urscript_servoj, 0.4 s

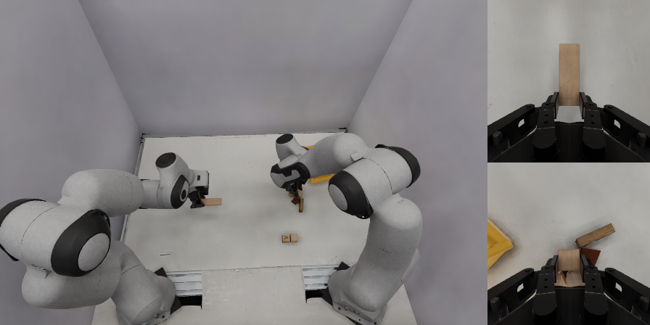R joints -12 20 -14 -132 -8 133 110, 420 -232 47, -22 -29 -93, -81 59 0, 28. L joints 10 -14 27 -164 -14 156 36, 344 204 131, 2 -23 -97, -100 0 -2, 28. Camera -151 49 1168, 55 -2 -84, -3 -100 1
servoj([-0.2150, 0.3515, -0.2508, -2.3066, -0.1396, 2.3138, 1.9245]) # right
rq_move(170) # right
servoj([0.1812, -0.2460, 0.4631, -2.8553, -0.2408, 2.7242, 0.6320]) # left
rq_move(170) # left

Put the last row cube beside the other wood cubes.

servoj([-0.1515, 0.1359, -0.2230, -2.4021, -0.2116, 2.1930, 1.9459]) # right
rq_move(254) # right
rq_move(255) # left
